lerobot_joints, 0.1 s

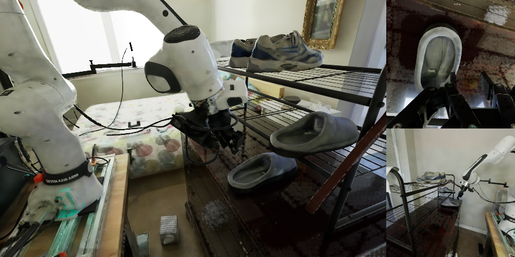R joints -5 -6 -10 -150 43 158 -73, 483 -112 132, 38 19 -91, -36 93 5, 39. Camera 279 -564 427, 19 89 -42, 97 -24 -7
{"j1.pos": -5.2, "j2.pos": -6.4, "j3.pos": -10.1, "j4.pos": -149.5, "j5.pos": 43.0, "j6.pos": 158.1, "j7.pos": -73.4, "grip.pos": 44}

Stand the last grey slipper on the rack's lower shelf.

{"j1.pos": -2.8, "j2.pos": -2.0, "j3.pos": -10.2, "j4.pos": -150.0, "j5.pos": 53.2, "j6.pos": 163.5, "j7.pos": -84.0, "grip.pos": 44}
